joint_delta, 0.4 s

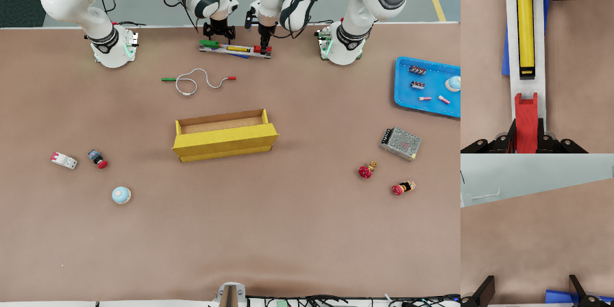R joints 50 32 43 -134 -45 150 -40, -84 -37 -1, -3 0 -100, 16 99 -1, 89. L joints -74 3 -16 -163 10 167 -1, -11 164 31, 0 -2 -100, -99 16 0, 25. Camera 875 20 1044, -35 -1 -94, 0 100 -1

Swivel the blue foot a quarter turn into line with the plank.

R471472503469503491483499 L500502499497498497505475
